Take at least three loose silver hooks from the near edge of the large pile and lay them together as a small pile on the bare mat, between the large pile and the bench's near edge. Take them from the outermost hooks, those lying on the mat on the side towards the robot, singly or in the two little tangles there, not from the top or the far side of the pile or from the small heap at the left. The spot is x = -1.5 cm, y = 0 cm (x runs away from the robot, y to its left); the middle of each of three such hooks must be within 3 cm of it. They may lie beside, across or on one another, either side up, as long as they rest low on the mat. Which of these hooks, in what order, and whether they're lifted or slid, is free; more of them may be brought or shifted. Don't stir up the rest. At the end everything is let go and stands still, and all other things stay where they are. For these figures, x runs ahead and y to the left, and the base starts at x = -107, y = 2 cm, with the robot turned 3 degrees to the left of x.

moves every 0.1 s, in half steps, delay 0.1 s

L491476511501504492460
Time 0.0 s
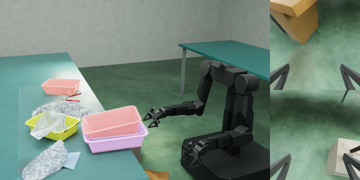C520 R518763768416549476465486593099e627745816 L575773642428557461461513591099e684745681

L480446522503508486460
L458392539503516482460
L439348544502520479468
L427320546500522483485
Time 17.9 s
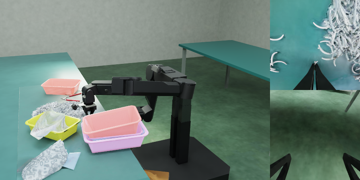C520 R409763740416549476466486593099e518745789 L428698660501600499458501591002e496630638

L550486563502532501498e515490478
L548486558501530503498e513494477
L541494549501524503498
L534500540500520500498
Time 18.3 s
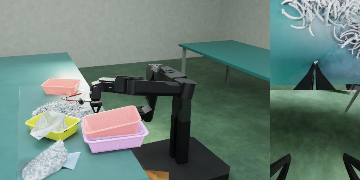C520 R409763740416549476466486593099e518745789 L437697672501600499476501597002e498628635

L520498525499514502498
L513496516501510503498
L505492509501506503498
L500492500
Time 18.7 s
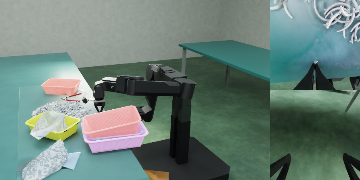C520 R409763740416549476466486593099e518745789 L440698676501600499483501598002e498628635

L497492497
L498492495
L498492495
L498492495
L499492497
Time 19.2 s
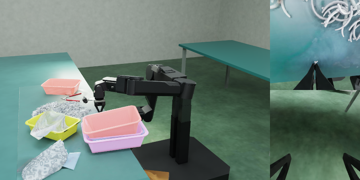C520 R409763740416549476466486593099e518745789 L440698676501600499483501598002e498628635

L499494497
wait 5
L500502500500500500518
L500502500500500500518
L500498500500500500515
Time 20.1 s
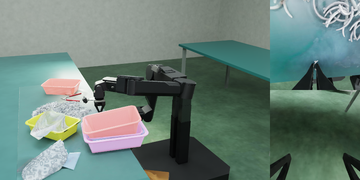C520 R409763740416549476466486593099e518745789 L440698675501600500483501598018e499628635

L500492500
L495484502500502500500
L490476504499504502500
L464468514498506504525
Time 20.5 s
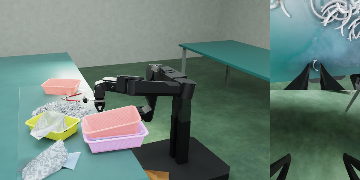C520 R409763740416549476466486593099e518745788 L440697676501600500485500599019e498628636

L443466524498508504525
L428482533497508503515
L427496535497508501500
L437510522497504501500
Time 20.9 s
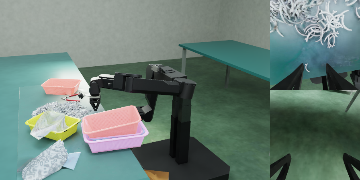C520 R409763740416549476466486593099e518745788 L430692682500600500495500600043e495627643

L447518513497502501500
L471530508
L484534507e485512531
L494522504e492502520
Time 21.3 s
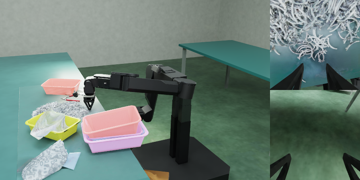C520 R409763740416549476466486593099e518745788 L423695684499600501497499600043e492629650

L496510500
L495504502
L495504502
L495504502
L497504503
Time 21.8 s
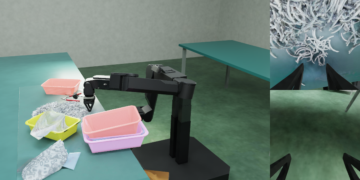C520 R409763740416549476466486593099e518745788 L423696684500600500496500600043e491629651

L498502504
hold
hold
hold
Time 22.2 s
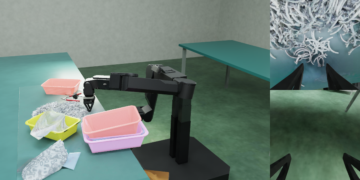C520 R409763740416549476466486593099e518745788 L423696684500600499496501600043e491629652

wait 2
L500504500
L501508498
L501510498
L501514498
L503518499
L503520499
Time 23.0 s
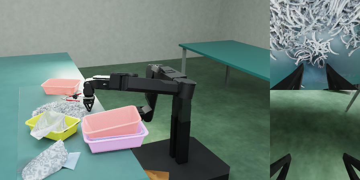C520 R409763740416549476466486593099e518745788 L422697684499600499496501600043e491629652

L504522500
L503520499
L504520500
L504522500
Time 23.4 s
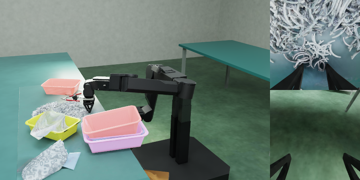C520 R409763740416549476466486593099e518745788 L422698684499600499496501600043e491630652

L500500500500500500500
hold
L500498500
L502496501
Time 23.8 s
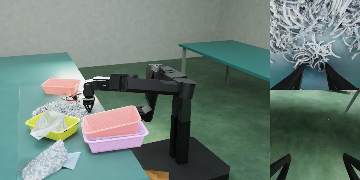C520 R409763740416549476466486593099e518745788 L422698684499600499496501600043e491630652

L502496501
L502494501
L502496501
hold
L502500501500500500460
L502500501500500500460
L503500503500500500470
L502500501500500500488
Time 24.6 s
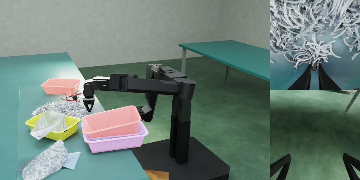C520 R409763740416549476466486593099e518745788 L422698684499600499495501600012e491630652

L502500501500502500488
L501500503500502500488
L509494504501498498490
L519490506
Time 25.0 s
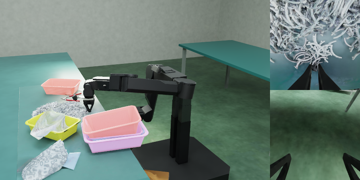C520 R409763740416549476466486593099e518745788 L422698683499600498494501600012e491630651

L540484503503494499490
L556476499503492499490
L563478483503492499490
L562480480502492501490
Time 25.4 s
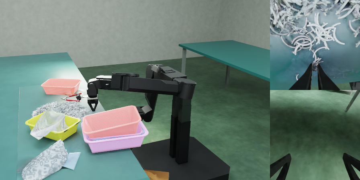C520 R409763740416549476466486593099e518745789 L431696683501600499488501599008e493628647

L553492481503494499492
L543500485503498499493
L528502490504498502493e512512464
L520502493e510516470
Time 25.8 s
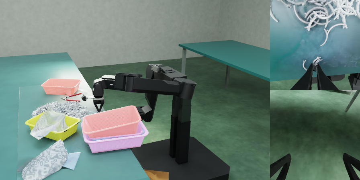C520 R409763740416549476466486593099e518745789 L439696680500600498484502599007e497626640

L510502496
L510512497
L505508498
L504504495
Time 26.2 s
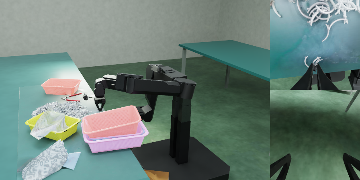C520 R409763740416549476466486593099e518745789 L440696680499600499484500599007e498627637

L503504497
L503504497
hold
hold
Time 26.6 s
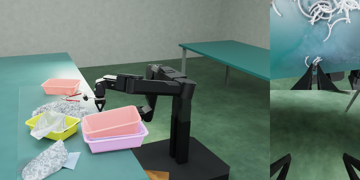C520 R409763740416549476466486593099e518745789 L440696680499600500484500599007e498627637

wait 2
L500504500500498500517
L500508500500498500517
L500502500501500498515
L500494500
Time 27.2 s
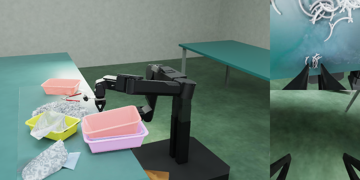C520 R409763740416549476466486593099e518745789 L441697680500600500483500599023e498628637

L496472498
L494452498
L493436497
L488420497497498507500
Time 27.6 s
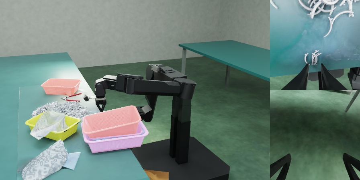C520 R409763740416549476466486593099e518745789 L442693680503600501484500599023e499626637

L486428497497498507500
L490442498
L491462501
L491472501
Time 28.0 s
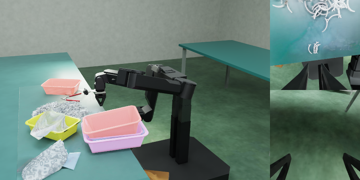C520 R409763740416549476466486593099e518745789 L442685680501600500484500599023e501620638

L491478501
L491480501
L491480501
L493482501
L493482501
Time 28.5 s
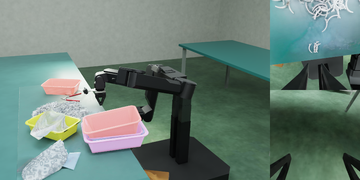C520 R409763740416549476466486593099e518745789 L442684679501600500484500599023e501619638

L494486500
L495494502
hold
hold
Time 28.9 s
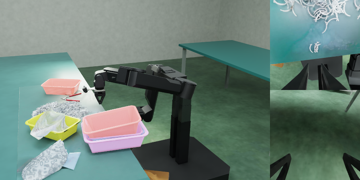C520 R409763740416549476466486593099e518745789 L440682679500600500483500598023e501618638

L500502504
L501500503
hold
hold
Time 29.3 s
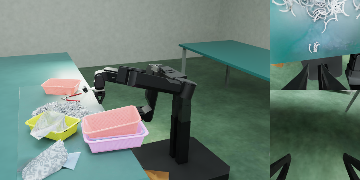C520 R409763740416549476466486593099e518745789 L440682679500600500483500599023e501618639

hold
hold
hold
hold
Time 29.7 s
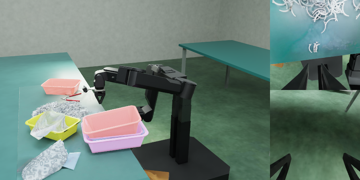C520 R409763740416549476466486593099e518745789 L440682680500600500483500599023e501618639

hold
hold
hold
hold
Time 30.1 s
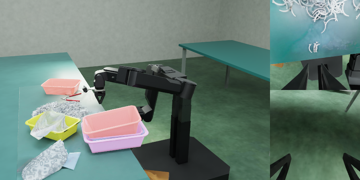C520 R409763740416549476466486593099e518745789 L440682680500600500483500599023e501618639

hold
hold
hold
hold
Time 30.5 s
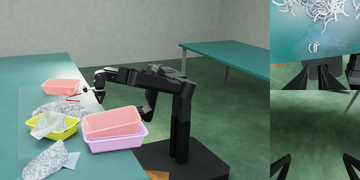C520 R409763740416549476466486593099e518745789 L440682680500600500483500599023e501618639

done
